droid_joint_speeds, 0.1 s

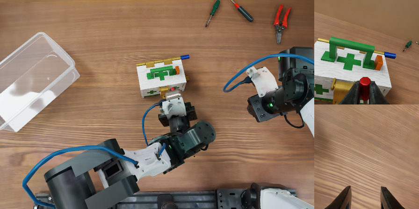R joints -3 78 62 -65 -4 -25, 254 -254 146, 16 7 -98, 37 -93 0, 30. L joints -64 108 45 33 -66 -43, 312 -26 123, 97 11 -20, 16 -96 25, 9. Camera 62 27 786, 31 0 -95, -2 -100 0

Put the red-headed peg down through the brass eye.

[0.00, 0.00, 0.00, 0.00, 0.00, 0.00, 0.68, 0.03, 0.10, -0.04, 0.26, 0.03, 0.18, 0.98]
